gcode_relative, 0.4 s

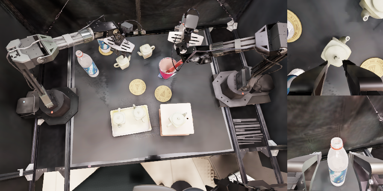R 267 -213 233, 90 -23 -37, -25 -97 -1, 52. L 223 112 116, 1 1 -100, -51 -86 -1, 25. Camera -273 28 933, 30 -2 -95, -10 -100 -1

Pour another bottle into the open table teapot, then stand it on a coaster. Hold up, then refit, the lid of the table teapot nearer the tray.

T1 G91 G1 X4.1 Y0.0 Z-3.3 A0.0 B0.0 C0.0 S52.8
T2 G91 G1 X-0.2 Y-0.2 Z0.3 A0.0 B0.0 C0.0 S24.0
